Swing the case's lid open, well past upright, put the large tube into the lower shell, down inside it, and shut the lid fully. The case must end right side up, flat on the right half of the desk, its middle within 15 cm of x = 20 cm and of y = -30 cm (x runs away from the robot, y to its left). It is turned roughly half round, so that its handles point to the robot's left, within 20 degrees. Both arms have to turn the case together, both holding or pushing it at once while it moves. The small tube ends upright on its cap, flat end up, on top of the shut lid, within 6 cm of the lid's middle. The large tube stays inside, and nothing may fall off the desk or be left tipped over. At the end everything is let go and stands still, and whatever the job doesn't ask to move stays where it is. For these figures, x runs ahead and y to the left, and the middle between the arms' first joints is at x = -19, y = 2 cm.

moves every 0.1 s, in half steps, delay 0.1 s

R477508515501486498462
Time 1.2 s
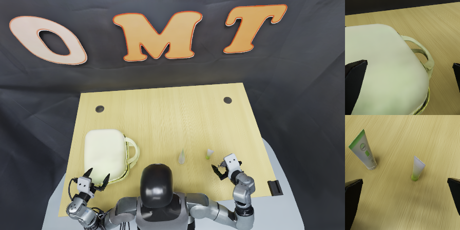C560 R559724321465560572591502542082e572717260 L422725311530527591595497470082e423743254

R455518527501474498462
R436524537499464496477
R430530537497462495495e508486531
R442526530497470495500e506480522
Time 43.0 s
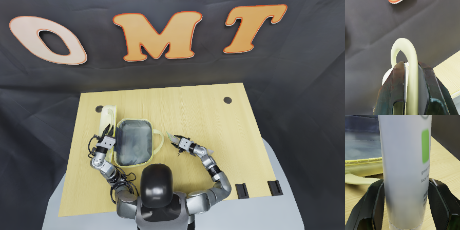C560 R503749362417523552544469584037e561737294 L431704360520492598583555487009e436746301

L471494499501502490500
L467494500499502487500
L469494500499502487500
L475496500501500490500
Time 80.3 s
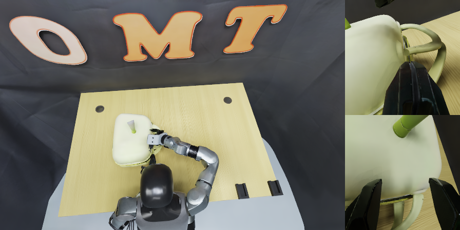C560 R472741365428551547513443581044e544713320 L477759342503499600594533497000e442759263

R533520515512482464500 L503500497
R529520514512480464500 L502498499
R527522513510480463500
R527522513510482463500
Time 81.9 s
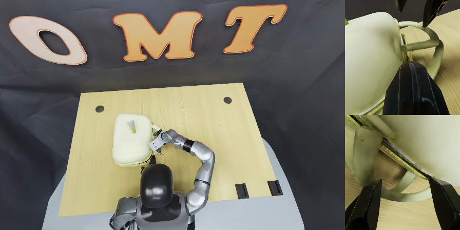C560 R480753365454584529445448565044e538705322 L477760342504500600595532497000e442759262

R511502513503498490500
R511502513504498491500
R509498513504498493500
R507498512504498493500
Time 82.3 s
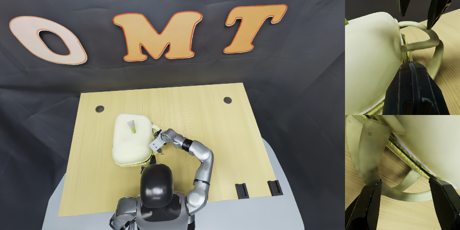C560 R481755365459587528439451562044e536705323 L477760342504500600595532497000e442759262

R507500512504498493500
R509502513503498490500
R509502513503498490500
R509500513503498490500
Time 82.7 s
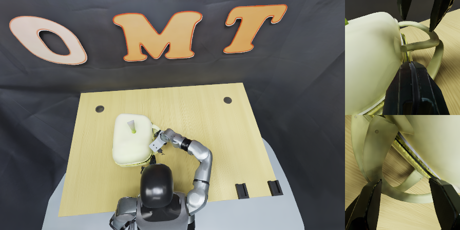C560 R481756365462589526434454560044e535705323 L477760342504500600595532497000e442759262

R511500513503498490500
R509500513503498490500
R509498513504500493500
R507496512
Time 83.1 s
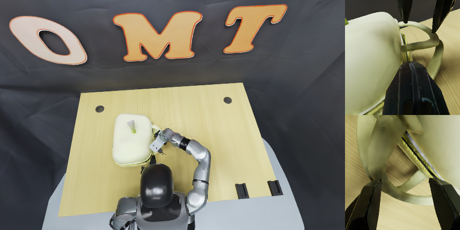C560 R482758365467591525429458557044e533705323 L477760342504500600595532497000e442759262

R507494512
R505494512
R505492512
R505492512
R504494509
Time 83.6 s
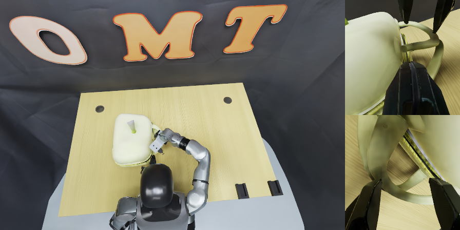C560 R482758365468591525429459557044e533705323 L477760342504500600595532497000e442759262

R504496507
R503498505
R501498502
hold
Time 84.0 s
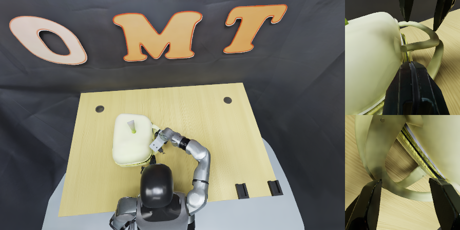C560 R483757366468591526429459557044e533704323 L477760342504500600595532497000e442759262

hold
hold
R498498499500498500460
R498498499500498500460
R500500500500500500470
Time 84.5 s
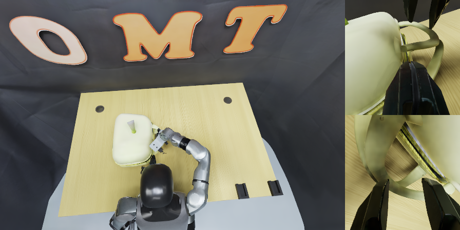C560 R483757366468591526429458557020e533704323 L477760342504500600595532496000e442759262

R500500500500500500490
hold
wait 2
R497510505501498496500 L498500501501498498500
R494520509502494492500 L497498503499498496500
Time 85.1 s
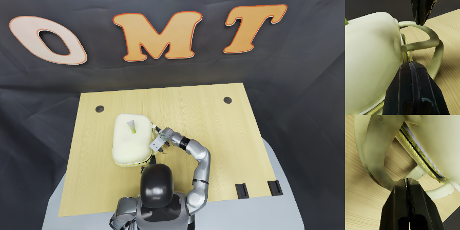C560 R483757366468591527429458557000e532705323 L478760342504499600595532497000e442759262

R495530511504490491500 L492498506500498494500
R499536512505488489500 L490500508498498491500
R497536512504486491500 L492498508500498492500
R497536512504486491500 L492500508498498491500
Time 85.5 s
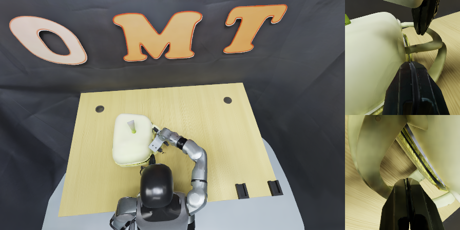C560 R481761368470592527424460551000e528707324 L476759343503499600596529498000e443759262

R501530511502490492500 L494500507500500494500
R504530507502484494500 L488498507499500489500
R507532506501476496500 L484496506499500487500
R507534504501474496500 L482496506500500485500
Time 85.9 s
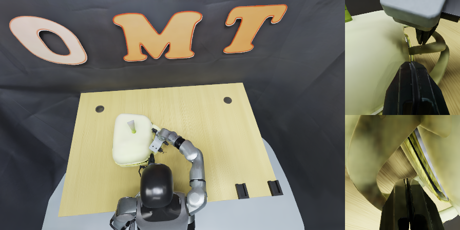C560 R480766370470592526418462543000e525710324 L475759344502500600597524498000e443759261

R509524490496478491500 L482496497501502490500
R511512476494486484500 L480498489500502494500
R509508467491490481500 L476496483501502496500
R506508460491490481500 L474496483501500496500
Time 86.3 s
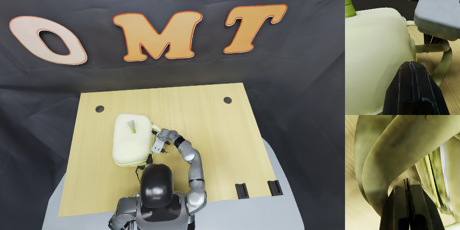C560 R480769368472594521412466532000e522712324 L473759343504500600598518496000e441758259

R507508473493494488500 L480494490
R506510469491492487500 L480494490
R509510467489492487500 L476496489501500496500
R508510461490492485500 L471494486
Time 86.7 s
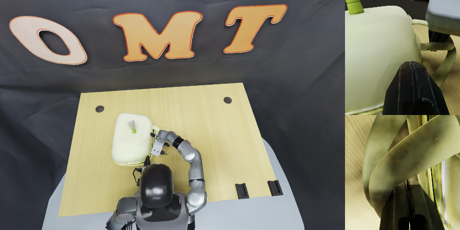C560 R480768364477596518408473529000e523710324 L470759340505500600598517495000e438756256

R509510459490490485500 L468496487
R509510465491492485500 L474496489
R505512464491492487500 L471494492501500498500
R500510463490492489500 L469494494
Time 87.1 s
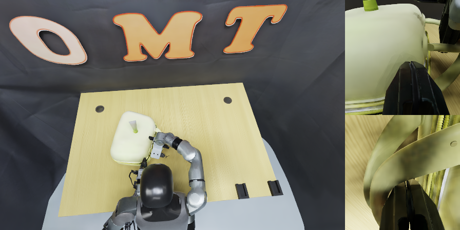C560 R480768358483598513405480525000e523709324 L466759337505500600599516495000e434753253

R496510460488492491500 L465496493501500496500
R496510460488492491500 L462496494
R497510464489492493500 L468496496
R494508467491492494500 L468498504e494490492
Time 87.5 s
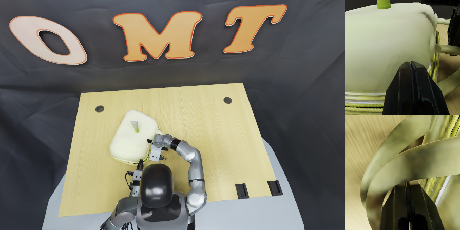C560 R479769354486599509404485522000e522708324 L461758336507500600599514493000e431749251

R494508469491494494500 L464498509501498498500e493492496
R492508467489494495500 L459500514
R491510464489494495500 L459500516498500499500
R493508471491496496500 L465500514
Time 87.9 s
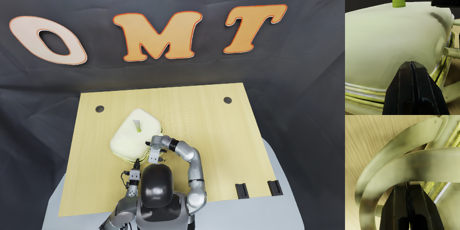C560 R477769350488599506403487519000e521708324 L456758337507499600599513493000e430748250

R498508477492498498500 L474500520
R500508484492500500500 L480500528498502499500
R500508484492500500500 L483502535
R500508484492500500500 L483502535498504501500
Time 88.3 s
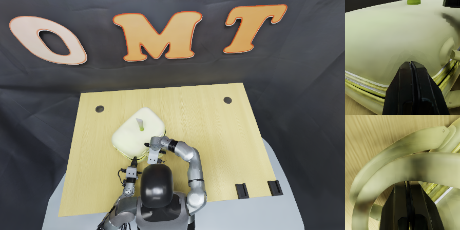C560 R476769348488599504403487519000e521707324 L453758340509500600599512491000e428748252

R501510482492498500500 L485502527
R504510485493500502500 L491502527498506501500
R508508486495502505500 L498500531496506501500
R512508487495502505500 L501500535496508501500
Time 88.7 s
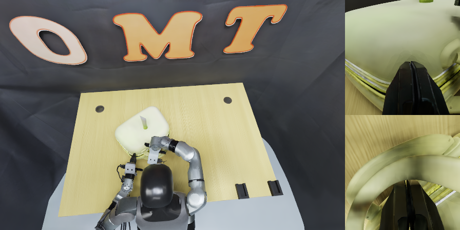C560 R477768348487599503403486520000e521707324 L452759345512501599599512488000e427748256

R510510486493502504500 L503500536496508501500
R508512486493500502500 L501500529498506501500
R512512485493502502500 L505502526497508503500
R517512484495502503500 L512502526497510503500
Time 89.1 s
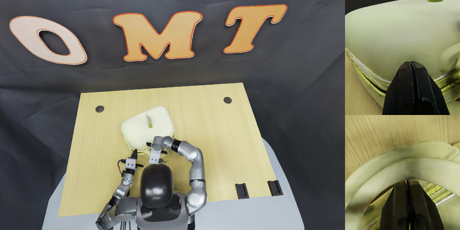C560 R478768348483598503404482522000e525707324 L454758350517503599598511483000e426750262

R519512482495504503500 L516502527496512501500
R517514482493502502500 L518502527496510501500
R515514481494502500500 L512502524496508501500e506508522
R518516480494502500500 L515500523498510501500
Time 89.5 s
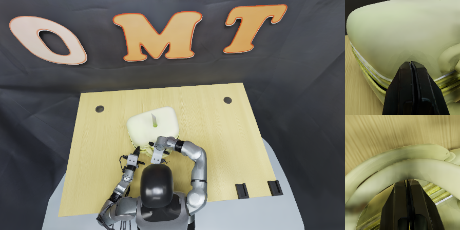C560 R480768348479598505406479526000e529706324 L457759354523504597596511476000e426751266

R518514480494502500500 L517498521498512501500
R520516478494502500500 L521498524498512501500
R521516477494502500500 L523498523498512499500
R519516476492500500500 L520498520498512499500
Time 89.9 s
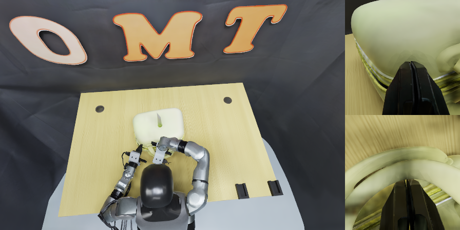C560 R483767348477597506407477529000e532705323 L461759357530506595594512469000e427752270

R517516476492500500500 L520498518498512499500
R517516476494500500500 L524496519498512499500
R519516474494502500500 L528496518496514499500
R519516474494500500500 L530496518496514499500
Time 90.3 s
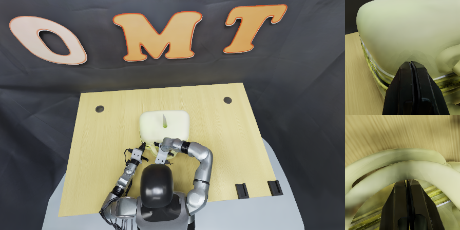C560 R486767348476597507409475532000e536705323 L466759360537507592592511462000e428752274

R515516475492500500500 L523498514498512499500
R515514475492500500500 L523496514498512499500
R515514475494500500500 L525496515498514499500
R517512476 L531494516498516499500
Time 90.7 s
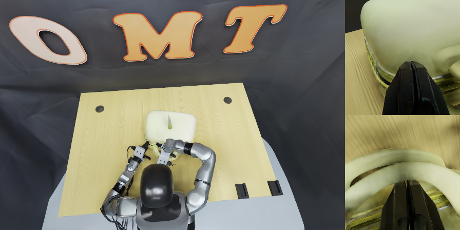C560 R489768347475597507410474534000e539705322 L471760362545509589588511454000e429752278

R515514475494500500500 L531494516498516499500
R512514476 L526494513498512499500
R514514477494500498500 L524494512498512499500
R516514477497500497500 L525492515500512500500
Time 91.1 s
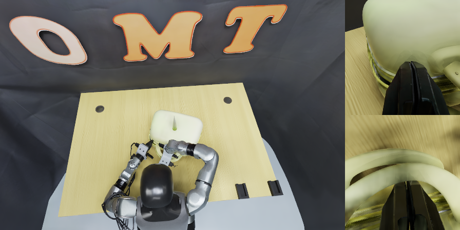C560 R492768346474596508411473536000e542704321 L477760363553511584584510446000e430752283

R516514477 L529492516500514500500
R517514476496498499500 L531492515500516500500
R512514476494498498500 L524494512500512500500
R514514477495498497500 L524494512498512499500
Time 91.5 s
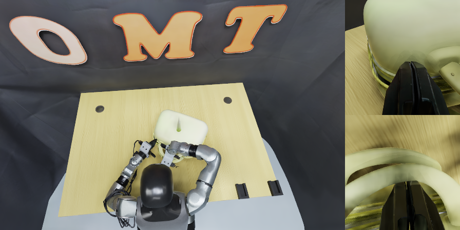C560 R494767345474596511411472537000e545703320 L482760365560511579578510439000e432752287

R514514479497498497500 L525492515498512499500
R516514479 L531490515498514499500
R514514477497496497500 L531492515498514499500
R512514478497496497500 L526490511498512499500
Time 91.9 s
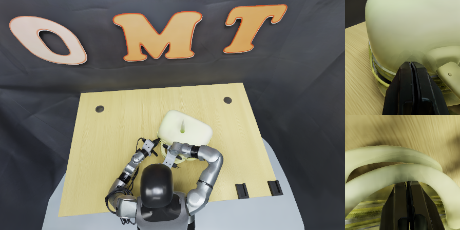C560 R497768345476596513411472537000e547703319 L487760366566513574573510433000e434752291

R512514478499494496500 L526490511498514499500e521500522
R511514480500492494500 L530490512498514499500e522500525
R513514481500492492500e498492499 L529490516500514500500
R511512480501490490500 L531486515500514500500
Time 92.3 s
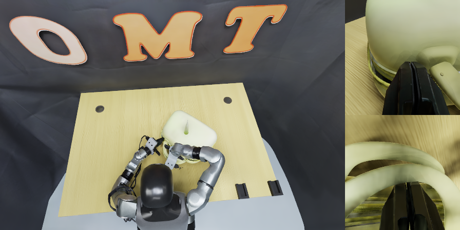C560 R500768345478596517410474536000e548702318 L493761367572515567567507426000e437752294

R511512480500492492500 L526486513500512500500
R513514481500492492500 L528488512500512500500
R515514481499492489500 L530488510498512499500
R515514481499490489500 L534488511498514499500
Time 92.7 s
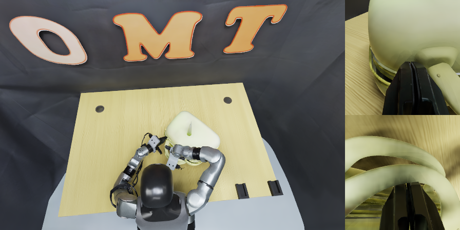C560 R502767346482596521408476532000e548700318 L497761368577517562562507422000e439750298

R515514481499490487500 L534486511498514499500
R513514481499490489500 L530488510498512499500
R513514481497490489500 L530486510498510499500
R515516481495488486500 L532486511496510501500
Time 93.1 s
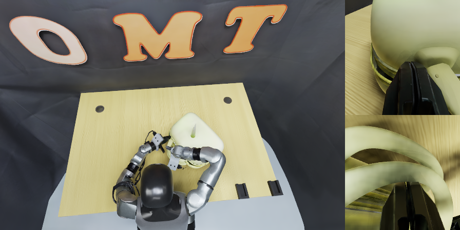C560 R504767346487596524406480529000e548699317 L503761369581519555555505417000e443749302

R517516484496486484500 L536484512496512501500
R517516484496486484500 L536486512496512499500
R513516483495488486500 L528486510496510499500
R513516483495488488500 L528484510496508499500
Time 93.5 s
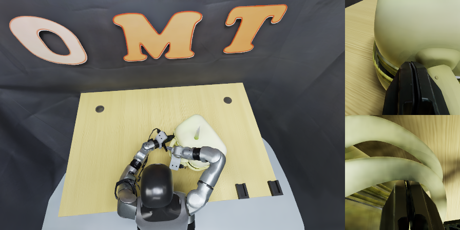C560 R507767347493596526404487524000e548698317 L508762370584522549550503413000e447746306

R512516485494486490500 L528482510494506498500
R514516485492486490500 L530484510494504498500
R512516485492486490500 L529484508494504498500
R510514486494488492500 L527484509494504498500
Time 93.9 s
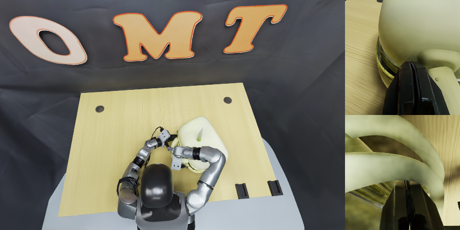C560 R509767347497596526402492518000e548698317 L512762371585525546548500412000e450744309

R507514487495488495500 L525482509497504497500
R506512487495490495500 L521482508497504497500
R507512489495492495500 L521480506497504497500
R507512489495492495500 L521478506497504497500
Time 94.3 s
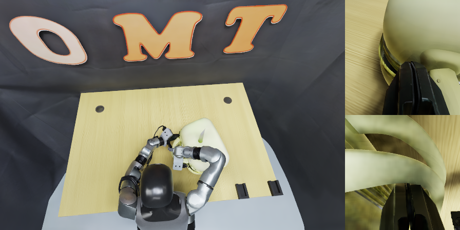C560 R511768347499596526401495514000e548698317 L515762371585528544546497412000e453743310

R507512489493492496500 L521478506497502497500
R507512489493492496500 L519478505497502497500
R507512489493492496500 L519478505497502497500
R507512489495492497500 L519478505
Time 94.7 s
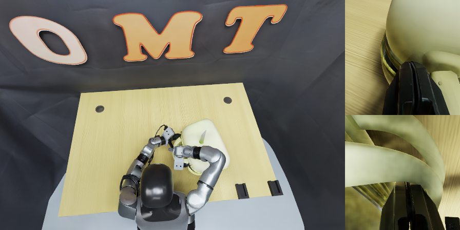C560 R511768347500597526401497510000e547697317 L517763372585530543546494411000e455741312

R507512489495494497500 L519478505497502495500
R505512489495494497500 L517478505
R505512489495494497500 L517478505497502497500
R507512489495494497500 L517476505
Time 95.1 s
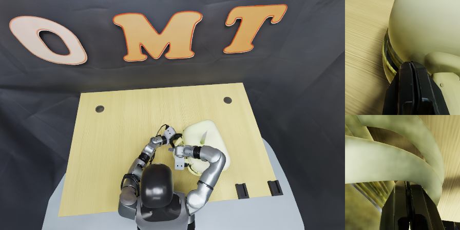C560 R512768347500597526400499507000e548697317 L519763372585531542546492412000e457740312

R507512489495494497500 L517476505497504497500
R507512489495494497500 L518476503497504495500
R506512491495494497500 L517476505
R507512489495494497500 L517476505499502496500
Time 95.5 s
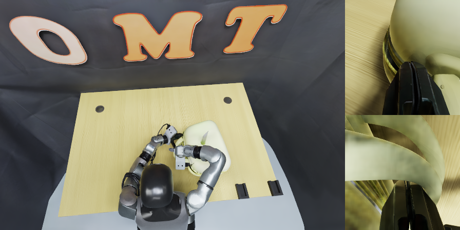C560 R513768348501596526400500505000e548697317 L520763372585534540546490412000e459739313

R506510491495494497500 L517474505499502496500
R504510491495496497500 L515474504
R503510488494498498500 L514474504
R503510490 L512474503
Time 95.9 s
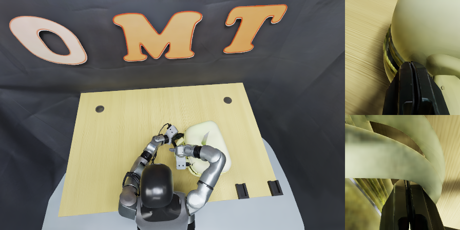C560 R513768348502597526400501503000e547697317 L521763372585535540546489412000e460738314

R503510490 L512474503
R503510490 L512474503
R500508492 L509476504
R500506494 L506484502
